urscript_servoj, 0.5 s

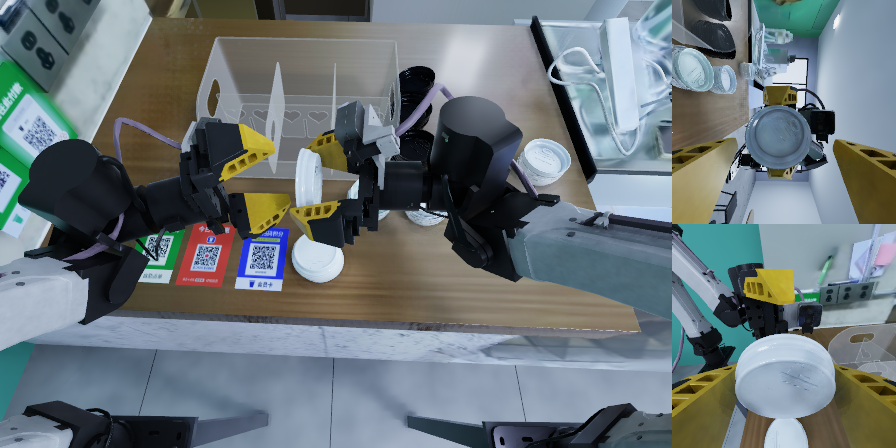R joints 34 96 51 36 -51 -4, 289 44 223, 7 99 -8, 100 -8 -6, 80. L joints -16 81 29 55 56 -95, 293 83 230, 30 -95 3, 3 4 100, 94. Camera 59 4 557, 47 1 -88, 1 -100 0
servoj([0.5947, 1.6689, 0.8852, 0.6363, -0.8889, -0.0620]) # right
rq_move(38) # right
servoj([-0.2789, 1.4157, 0.5129, 0.9583, 0.9854, -1.6583]) # left
rq_move(1) # left

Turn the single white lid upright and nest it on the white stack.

servoj([0.5721, 1.5435, 1.0711, -0.1461, -0.7928, -0.4375]) # right
rq_move(56) # right
servoj([-0.0665, 1.0713, 0.5909, 0.0881, 0.9477, -1.2256]) # left
rq_move(0) # left
